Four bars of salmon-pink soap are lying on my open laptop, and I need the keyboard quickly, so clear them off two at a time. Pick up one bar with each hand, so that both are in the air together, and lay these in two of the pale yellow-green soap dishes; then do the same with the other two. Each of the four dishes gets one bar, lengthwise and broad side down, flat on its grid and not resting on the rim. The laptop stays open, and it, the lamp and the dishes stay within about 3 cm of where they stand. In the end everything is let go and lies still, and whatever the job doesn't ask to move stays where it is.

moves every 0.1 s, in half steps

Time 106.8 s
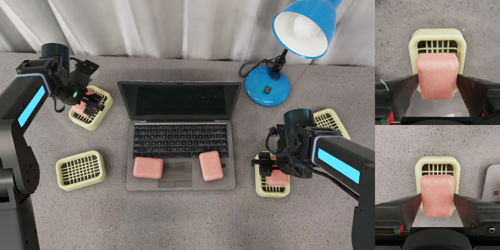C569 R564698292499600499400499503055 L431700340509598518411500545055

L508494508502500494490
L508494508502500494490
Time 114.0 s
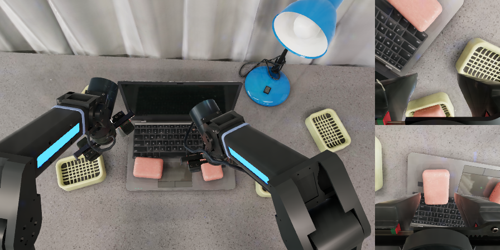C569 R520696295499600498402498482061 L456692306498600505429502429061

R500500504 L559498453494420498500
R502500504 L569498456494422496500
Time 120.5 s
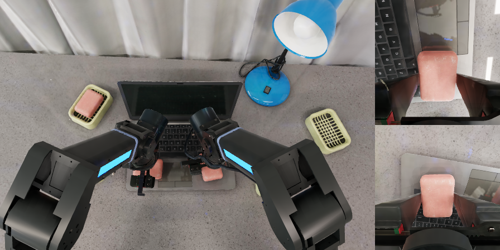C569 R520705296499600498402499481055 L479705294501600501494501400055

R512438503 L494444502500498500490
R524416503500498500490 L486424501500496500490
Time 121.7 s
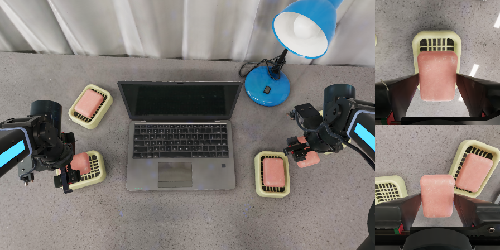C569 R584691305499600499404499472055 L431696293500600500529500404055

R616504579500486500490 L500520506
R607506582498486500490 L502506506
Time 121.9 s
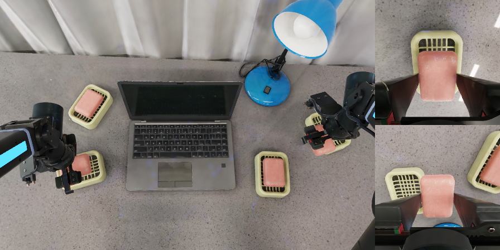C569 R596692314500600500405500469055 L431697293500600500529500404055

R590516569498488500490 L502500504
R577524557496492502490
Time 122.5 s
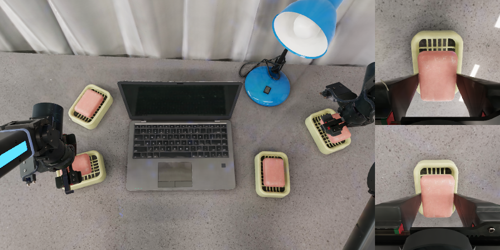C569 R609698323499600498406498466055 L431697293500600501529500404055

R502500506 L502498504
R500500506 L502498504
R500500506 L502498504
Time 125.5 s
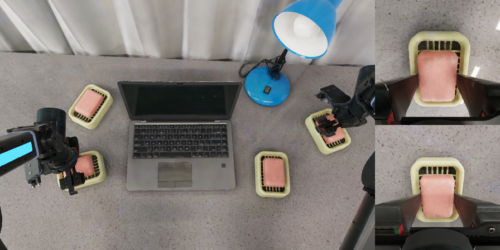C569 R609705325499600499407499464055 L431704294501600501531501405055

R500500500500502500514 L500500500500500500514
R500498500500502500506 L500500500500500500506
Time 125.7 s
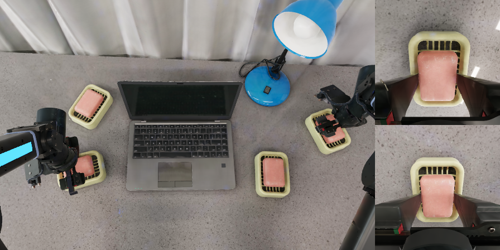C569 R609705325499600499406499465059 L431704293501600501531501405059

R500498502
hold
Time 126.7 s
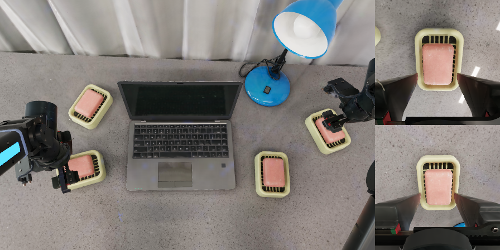C569 R610694324499600500406499466061 L429692293501600503532502405061

R540424466 L464426462
R538448464 L466450462
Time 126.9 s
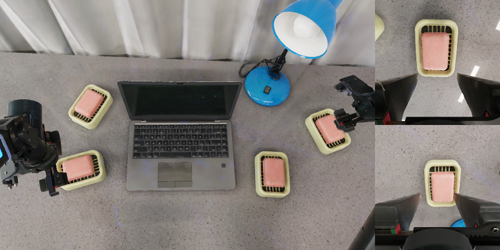C569 R613688322499600500406499466061 L426687291501600503532503405061

R528466472 L478466471
R513484485 L491486483
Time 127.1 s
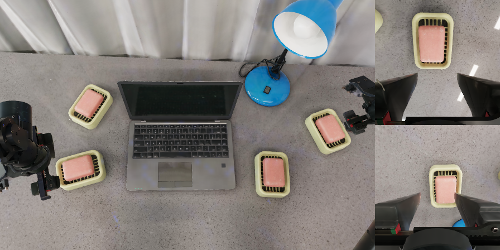C569 R617684319499600500406499466061 L424683288501600502532502405061

R502496494 L498494492
hold
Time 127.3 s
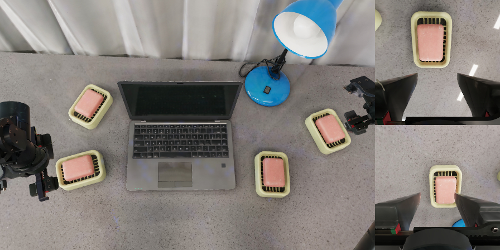C569 R617684319499600499406499466061 L424683287501600502532501405061

hold
hold
hold
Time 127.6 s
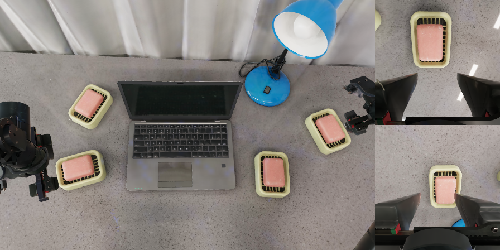C569 R617684319499600499406499466061 L424683287501600502531501405061

hold
hold
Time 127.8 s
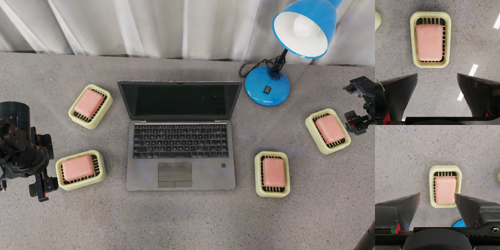C569 R617684319499600499406499465061 L424683287501600502531501405061

hold
hold
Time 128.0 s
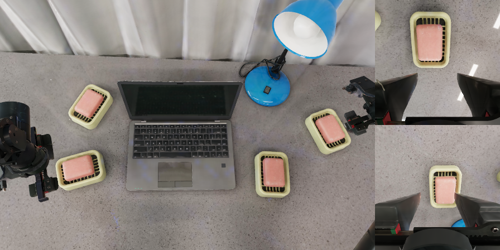C569 R617684319499600499406499465061 L424683287501600501531501405061

hold
hold
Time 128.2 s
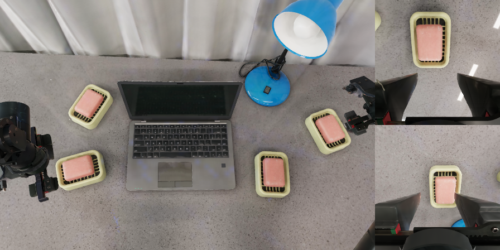C569 R617684319499600499406499465061 L424683287501600502531501405061

hold
hold
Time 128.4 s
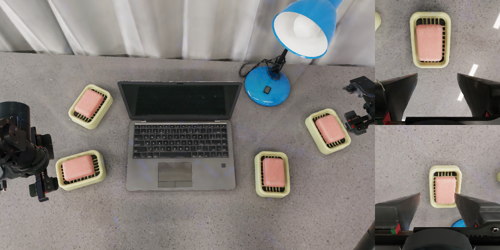C569 R617684319499600499406499465061 L424683287501600501531501405061

hold
hold
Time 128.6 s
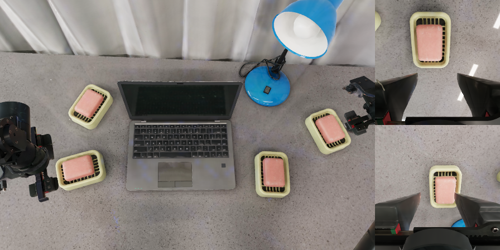C569 R617684319499600499406499465061 L424683287501600501531501405061

hold
hold
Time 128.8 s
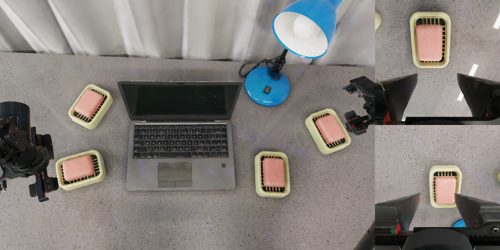C569 R617684319499600499406499465061 L424683287501600501531501405061

done
